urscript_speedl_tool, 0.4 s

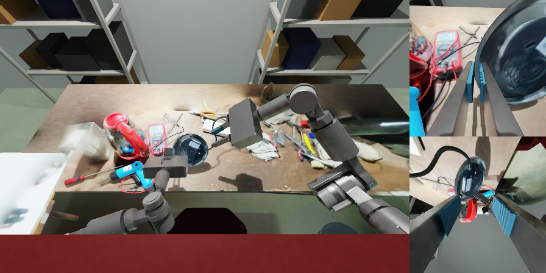R 34 511 323, -71 70 1, -1 0 -100, 45. L -143 632 326, -2 62 78, 100 -1 3, 7. Base. Head 0 57. Camera 736, -1 84 54, 100 1 0

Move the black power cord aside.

speedl(in_tool([0.000, 0.000, 0.000, 0.00, 0.00, 0.00]), a=5) # right
rq_move(97) # right
speedl(in_tool([0.022, 0.001, -0.035, -0.03, 1.01, 0.03]), a=5) # left
rq_move(255) # left
set_base([0.000, 0.000, 0.000])
set_head([0.00, 0.00])
